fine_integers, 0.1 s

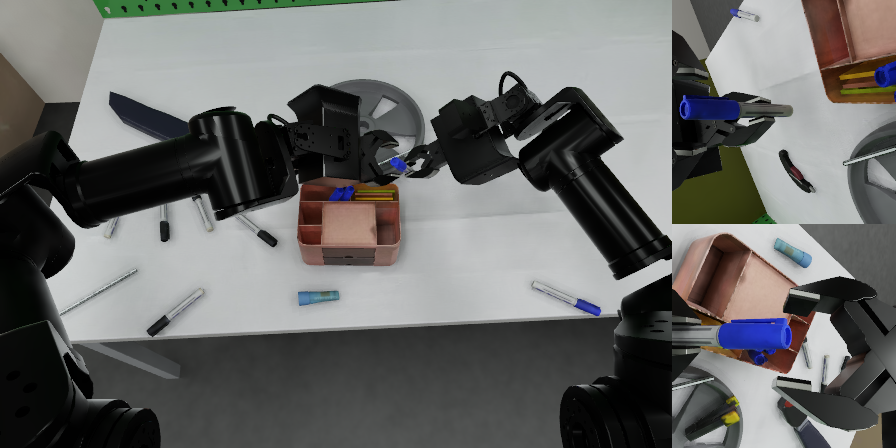R 455 -123 178, -5 74 -67, 93 28 25, 14. L 427 -76 245, 21 -81 -55, 92 -3 39, 46. Camera -1 -1 857, 46 2 -89, -3 -100 -4
45475,-12311,17786,-13766,-20784,-8878,1419,42654,-7605,24477,17218,13621,-4719,4560

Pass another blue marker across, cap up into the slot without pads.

45479,-12327,17780,-13752,-20813,-8876,0,42651,-7709,24440,17262,13649,-4685,58
